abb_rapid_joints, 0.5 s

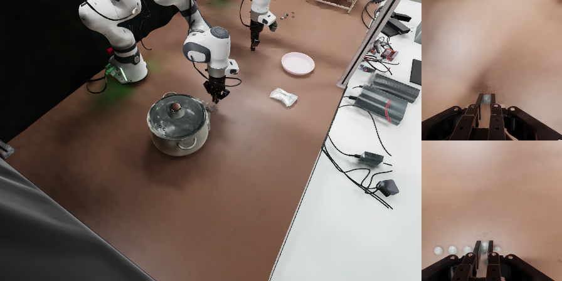R joints -20 20 24 -138 -19 155 -69, 483 -472 36, -2 -2 -100, 100 -3 -2, 15. L joints -43 45 -8 -91 7 136 -90, 459 0 34, 1 -1 -100, 59 -81 1, 15. Camera 857 -1143 855, -28 47 -84, 85 52 0
T_ROB_R: MoveAbsJ [-20.2,19.9,23.6,-138.3,-19.5,154.6,-69.5], vmax, fine, tool0;
T_ROB_R: g_MoveTo 14.8;
T_ROB_L: MoveAbsJ [-43.4,44.5,-7.8,-91.3,7.5,135.7,-89.8], vmax, fine, tool0;
T_ROB_L: g_MoveTo 14.8;

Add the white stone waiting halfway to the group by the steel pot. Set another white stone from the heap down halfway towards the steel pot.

T_ROB_R: MoveAbsJ [-19.3,22.5,22.3,-137.4,-20.9,157.2,-68.2], vmax, fine, tool0;
T_ROB_R: g_MoveTo 0.0;
T_ROB_L: MoveAbsJ [-43.5,46.6,-7.6,-88.3,7.6,134.2,-89.7], vmax, fine, tool0;
T_ROB_L: g_MoveTo 0.0;
